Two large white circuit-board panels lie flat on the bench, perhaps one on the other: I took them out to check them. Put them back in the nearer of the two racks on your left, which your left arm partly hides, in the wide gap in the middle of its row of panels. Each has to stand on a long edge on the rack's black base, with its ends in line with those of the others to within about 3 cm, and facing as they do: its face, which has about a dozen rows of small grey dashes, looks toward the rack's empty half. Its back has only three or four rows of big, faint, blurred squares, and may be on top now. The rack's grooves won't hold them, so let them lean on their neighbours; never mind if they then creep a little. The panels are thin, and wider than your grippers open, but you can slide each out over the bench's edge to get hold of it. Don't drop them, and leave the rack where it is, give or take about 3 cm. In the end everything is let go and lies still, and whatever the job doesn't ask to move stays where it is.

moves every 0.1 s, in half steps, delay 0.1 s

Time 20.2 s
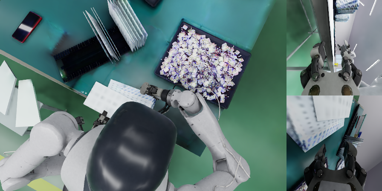C581 R507785299425559531446419522060e590744209 L456798274548500588501400500040e380735209

R575502493 L504500499499502498467
R556500497 L502500499500502500487
R527500500
R511500501
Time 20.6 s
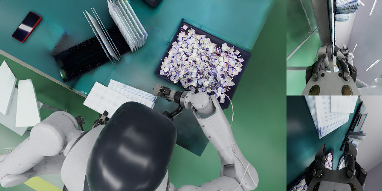C581 R520786298426560531445420523060e595740203 L456798274549500587501400500002e378736212

hold
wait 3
L501476504
L502452508
L494426521508496499499
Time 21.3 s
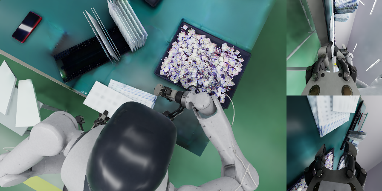C581 R521786298426560531445420523060e595739203 L457793275549500587501400499002e377734212

L486412536516494503499
L483412545518492505499
L483418545518492505499e476476518
L486440534513494502499e481484521
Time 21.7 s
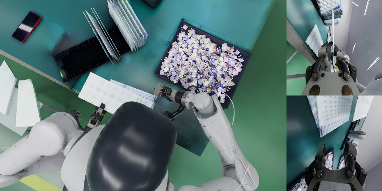C581 R521786298426560531445420523060e595739203 L455778283545492589504401489002e373728213

L493458523511498501499
L495480512505498503499
L497492503
hold
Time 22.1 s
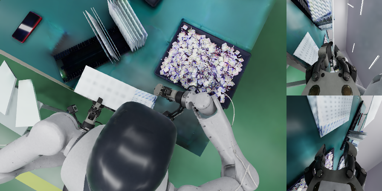C581 R521786298426560531445420523060e595739203 L453770287544487589506402483002e371726215

hold
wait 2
L497472522507496502499
L491446545514494504499
R476504512 L491424570520492504499
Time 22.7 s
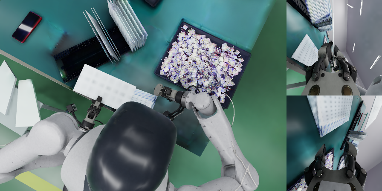C581 R521786298426560531445420523060e594740205 L452765291542484589508403479002e370726216

R451506524 L493418582520490504499
R421508536 L500416592520492504499
R407510543 L504422597518494505499
R404510541 L510428602514494506499
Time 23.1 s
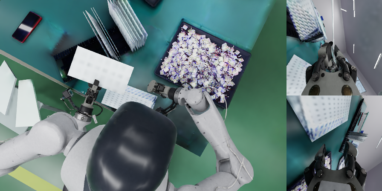C581 R508787304427560532445420524060e589743211 L451750309537475589515406468002e368728222

R409510538 L513434605513496506499
R440520523 L516438608508498506499e509542548
R468528510 L519442612504498507499e514544550
R490530503 L519444612498500507499
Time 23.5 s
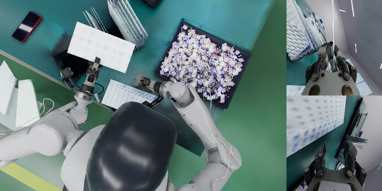C581 R497790309426559531445420523060e582746220 L454741329536474590521408465002e369733232

R494524500 L524446612494504508499
R498520501 L527448611485508511499
R497520499 L525452612475512514499
R491512492 L525450597469516516499e506498584
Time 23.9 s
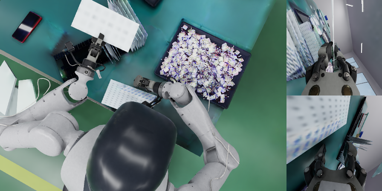C581 R496793310426559531445420523060e581747220 L459735352541490590528407477002e370737247

R484508484 L519454586464516518499e507490588
R477508474 L511458568461516517499
R473508469 L509458554460518519499
R469508464 L504466539458518520499
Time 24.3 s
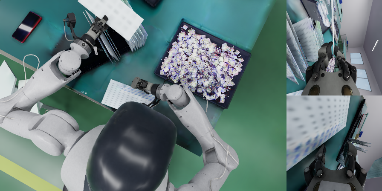C581 R492794306426559532445419523060e580749218 L464731368553530579542410506002e370730268

R468508460 L502464531461518521499
R468508460 L499472523459518522499
R468508460 L495476518459516524499
R471508461 L490480514459514528499e533202531
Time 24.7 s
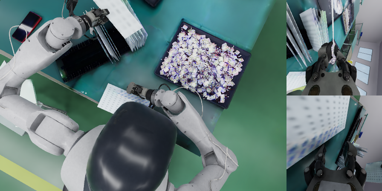C581 R487794301426559532445419523059e580751216 L466728370557558558556421524002e371709282

R472508465e501504491 L477486514460510534499
R476508470e502502493 L485500507458512541499e613308531
R480508471 L491504505458510541499e629364536
R493496485 L488504508463506541499
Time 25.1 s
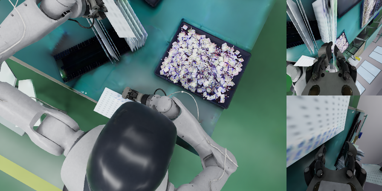C581 R482794295426559532445419523059e580752214 L464726370545584530575446539002e385664288

R501486497 L490504509465504543499
R509474510 L492508509472500543499e651450531
R511466515 L495508512477498541499e649470526
R507478510 L491508511485498532499
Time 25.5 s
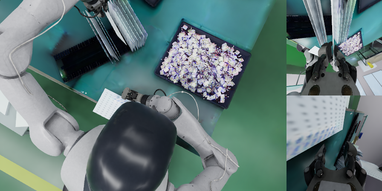C581 R482791294426560531445420524060e581751214 L463728370518598506587481546002e412650295

R501492504 L491506511490496522499
L494502506495498510499
L498500507e525496498
L499498504e515494495
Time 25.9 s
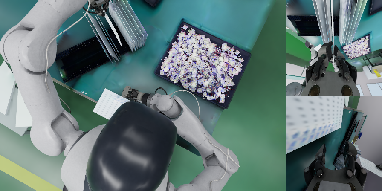C581 R483789295426560531445420523060e581750215 L462729371505600500588496547002e427650298

L497496503
L499496503
L501496502
hold
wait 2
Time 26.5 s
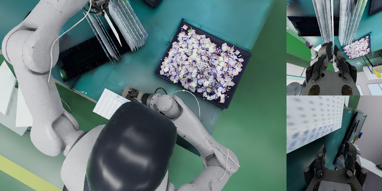C581 R483789295426560531445420523060e582750215 L461729371505600500588496547002e428650298

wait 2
R516488499 L501522502
R535478497 L503542501
R568466495 L503568495
R589460490 L503580495e515516514
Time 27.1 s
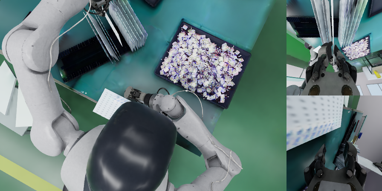C581 R487786294426559530445420523060e585748212 L462734372505600501588495548002e428651299

R606466483 L503586495e519518515
R613474472 L496586495
R617482464 L500586494
R617484464 L502584493
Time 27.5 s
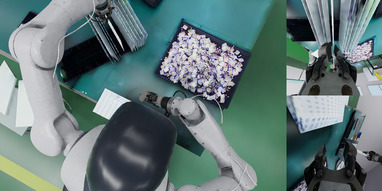C581 R509779288425559530446419523060e596739199 L462751372505600501588495548002e430656303

R616486463 L503578495
R618486462 L503570495e520526517
R609488465 L501550496e520516510
R602488469 L495532497
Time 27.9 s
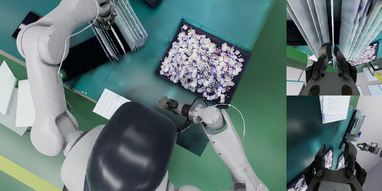C581 R531776279425559530445419522060e602730185 L463764372505600500588495548002e432661306

R577492477 L497520499
R556494486 L499516498
R527496493 L501510497
R513498500 L501506497
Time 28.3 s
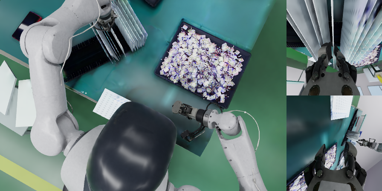C581 R541774276426560531445420523060e603726178 L463767372505600500588496548002e433662307

R505498503 L501504497
R505498503 L499504498
L499504498
L499504498
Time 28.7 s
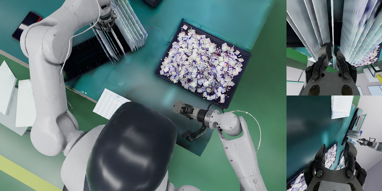C581 R542774276426560531445420523060e603725178 L463767372505600500588496548002e433662307

hold
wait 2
L500502500500500500514
L500500500500500500510
L500500500500500500507
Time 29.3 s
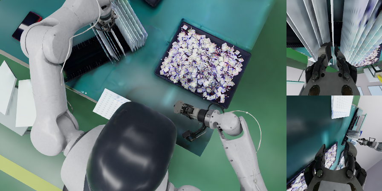C581 R542774276426560531445420523060e603725178 L463767372505600500588496548012e433662307

hold
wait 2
L495492497
L490484495
L487476494
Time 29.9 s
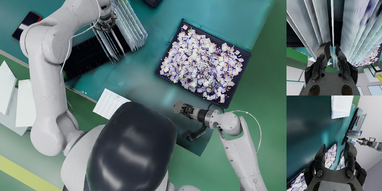C581 R542774276426560531445420523060e603725178 L462766371505600500588496547012e432661307

L486472494
L488456495
L491444497e503466476
L496430499e508464472
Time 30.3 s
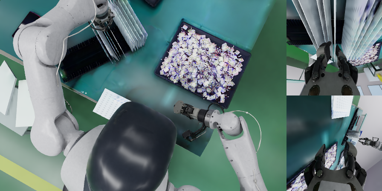C581 R542774276426560531445420523060e603725178 L460760370505600500588496547012e431657304

L496422501
L497450505
L500480506
hold
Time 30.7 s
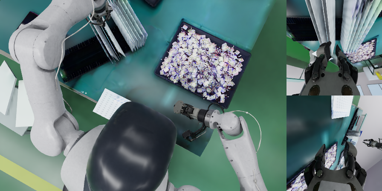C581 R542774276426560531445420523060e603725178 L460749370505600500588495547012e430652300

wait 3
L489500485503502495505
L479502467505502490505
L463506436507502481507
L453508414509504476500
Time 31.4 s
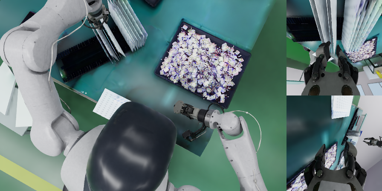C581 R542774276426560531445420523060e603725178 L457750365510599503588490546017e423649296

L446512398510502467506
L443512394515502462500
L442518391518500458506
L444520392521498453505e364532372
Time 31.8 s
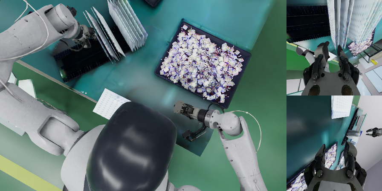C581 R542774276426560531445420523060e603725178 L445752346533594513584465541024e397645279

L448524397524494450507e397532378
L456528403528492449505
L456538396527488453507
L459546393526486456505
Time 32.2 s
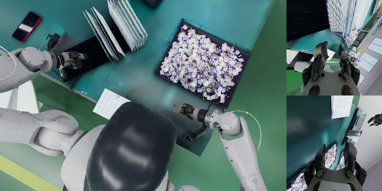C581 R542774276426560531445420523060e603725178 L435757324565568535562426528033e378651258

L470550386520486464507
L478556381516486472505
L493554380512488479507e446576484
L500554382509488482505e445584467
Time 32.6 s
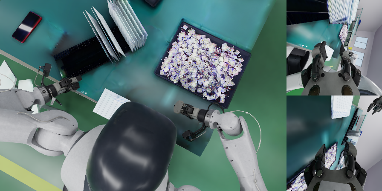C581 R542774276426560531445420523060e603725178 L430765304574548548544412519041e371659256

L509548390508488487500
L516552388506488492500
L526554393504486492500
L536556396504486492500
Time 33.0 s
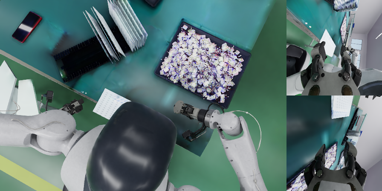C581 R542774276426560531445420523060e603725178 L433777278572538558536408515044e362681245

L553562409506482486500
L564570425508476480500
L574568455512474473500
L575564480513474469500
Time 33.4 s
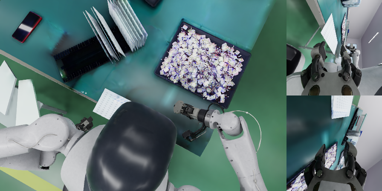C581 R542774276426560531445420523060e603725178 L442788263567528568525404514044e361702227

L559550496511480475500
L544536499508486485500
L519518500504494492500
L504508501e504516505
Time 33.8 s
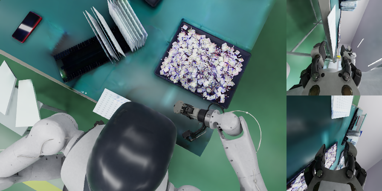C581 R542774276426560531445420523060e603725178 L453796261561513578509401510044e372722210

hold
hold
hold
hold
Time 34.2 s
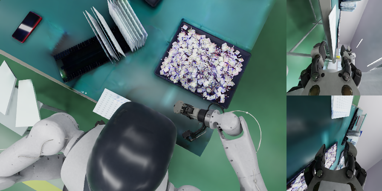C581 R542774276426560531445420523060e603725178 L453797261561512578508401510044e373725211

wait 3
L514506517510500493500
L526510534520500485500
L531508545515498489500
L529504543507498496500
L524500530e499524530
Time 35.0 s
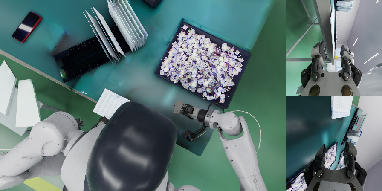C581 R542774276426560531445420523060e603725178 L457799267562501579502400500044e376732211

L519498521e493518532
L512496511501502497460
L504496505499500498460
L501498502500500500470
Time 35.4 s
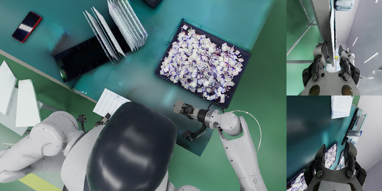C581 R542774276426560531445420523060e603725178 L460799271562500579501400499011e376736216

L502496499500500500490
hold
hold
hold
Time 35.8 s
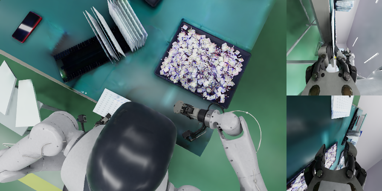C581 R542774276426560531445420523060e603725178 L461798271562500579501400500002e375734216

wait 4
L501476504
L501450508
L489424525516506510499
L477410539530510520499
L469410548533512525499
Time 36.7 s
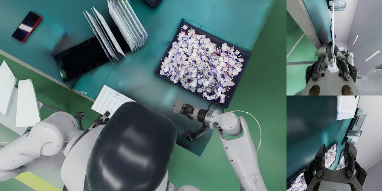C581 R542774276426560531445420523060e603725178 L460787274564498577506401492002e371728218

L472416545533512525499
L479438534525510519499
L485458524517506513499
L491480511509504508499
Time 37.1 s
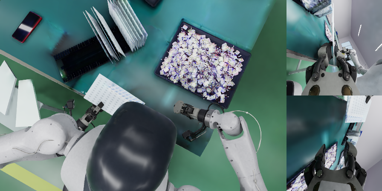C581 R542774276426560531445420523060e603725178 L455772282570493571520406471002e363717225

L497494503
hold
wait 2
L490472516512506511499
L483446531524512522499
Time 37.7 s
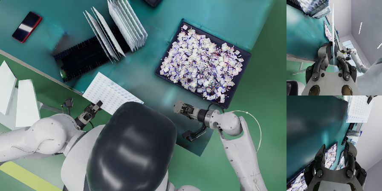C581 R542774276426560531445420523060e603725178 L454770284572493569523408467002e362712228

L477430541531520530499
L476428542533526538499
L480436536534530540499
L482446529533532538499
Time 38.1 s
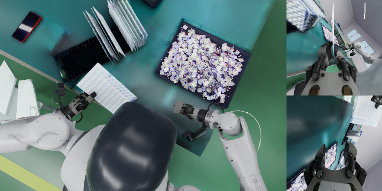C581 R542774276426560531445420523060e603725178 L450755292584498554536428440002e359692237

L483456526533532538499
L485462526534532540499
L486466523531534538499
L488468521531534538499e515452500
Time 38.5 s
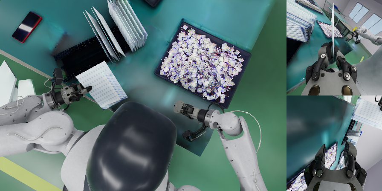C581 R542774276426560531445420523060e603725178 L447747296594513532534454418002e362678235

L490472520531532538499e514452506
L493476517529532539499
L493474519532532540499
L494472521534532540499
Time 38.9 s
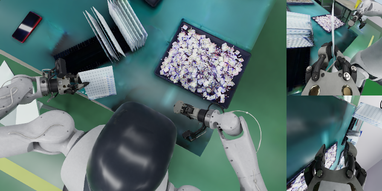C581 R542774276426560531445420523060e603725178 L446743299593535514522482404002e365670235

L497472524532530540499e518458511
L497470524532528540499e522450516
L497472524531530543499
L498472526531530543499
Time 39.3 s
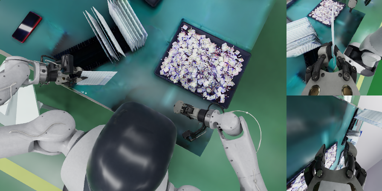C581 R542774276426560531445420523060e603725178 L445738303583556506504505400002e368664236

L500468534532528542499
L501466535532526542499e536444520
L505466541532526542499e547432527
L503472543529526545499
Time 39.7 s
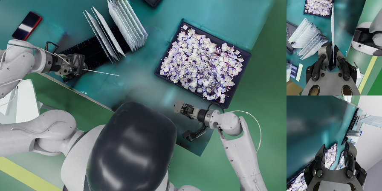C581 R542774276426560531445420523060e603725178 L445732310560580507476527407002e373655240

L508472550529526545499
L511470553529526545499
L518472562527528544499e577432551
L523474572525528546499e598426557
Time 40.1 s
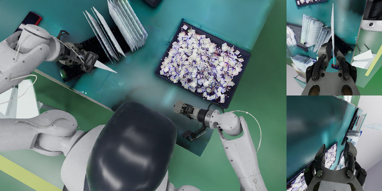C581 R542774276426560531445420523060e603725178 L446728319537592515452533419002e382646248

L531486589520528548499
L543492600517532545499
L553504607510530537499
L560514607503528528499e618494605
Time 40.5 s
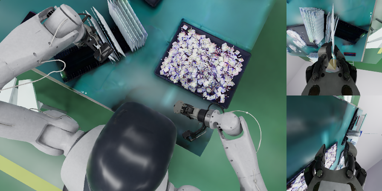C581 R542774276426560531445420523060e603725178 L453725337510597523427523436002e400637265

L557522599500524521499e615504591
L551524593499520517499
L539518569497514509499
L528514548497510505499e569512530
